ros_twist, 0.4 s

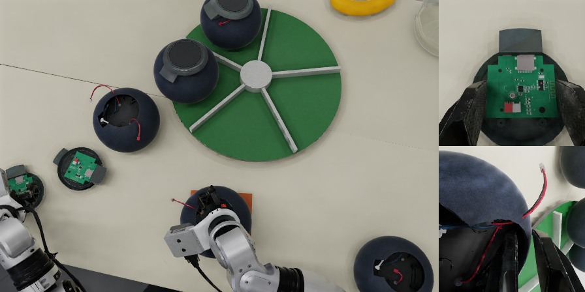R 281 35 98, 50 42 -76, 57 50 65, 11. L 237 420 20, 56 34 -76, 52 -85 0, 56. Camera 140 -23 842, 32 7 -95, 21 -98 0

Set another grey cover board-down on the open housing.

right_twist: {linear: {x: -0.002, y: -0.001, z: 0.037}, angular: {x: -0.01, y: 0.00, z: 0.00}}
right_gripper: {position: 0.000}
left_twist: {linear: {x: -0.001, y: 0.001, z: 0.044}, angular: {x: -0.01, y: 0.00, z: -0.02}}
left_gripper: {position: 0.040}
